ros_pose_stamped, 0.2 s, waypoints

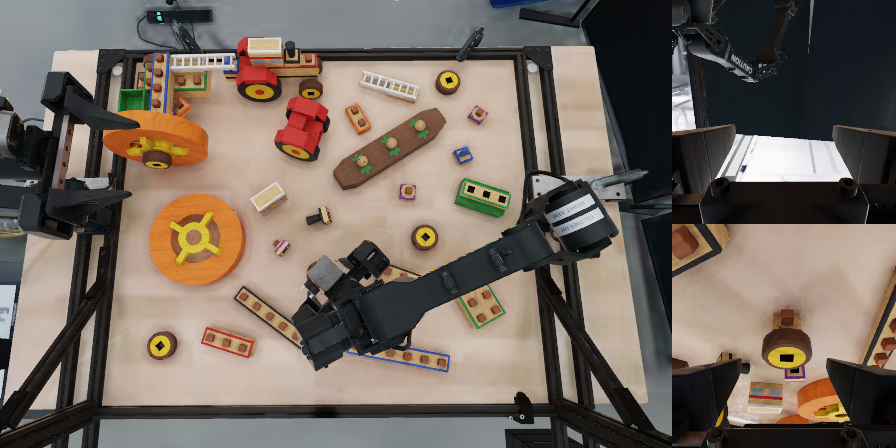R -128 -7 74, 35 36 -87, -72 69 0, 76. L -6 223 370, -2 -100 -5, 100 -2 -2, 80. Camera -172 -22 805, 20 0 -98, -1 -100 0
right_pose: {position: {x: -0.1279, y: -0.0067, z: 0.0738}, orientation: {x: -0.379, y: 0.888, z: 0.101, w: 0.239}}
right_gripper: {position: 0.0759}
left_pose: {position: {x: -0.0056, y: 0.2233, z: 0.3696}, orientation: {x: 0.511, y: 0.514, z: -0.497, w: 0.477}}
left_gripper: {position: 0.0798}

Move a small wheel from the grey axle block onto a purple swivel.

right_pose: {position: {x: -0.1280, y: -0.0026, z: 0.0680}, orientation: {x: -0.382, y: 0.887, z: 0.100, w: 0.238}}
right_gripper: {position: 0.0751}
left_pose: {position: {x: -0.0053, y: 0.2233, z: 0.3695}, orientation: {x: 0.511, y: 0.514, z: -0.497, w: 0.478}}
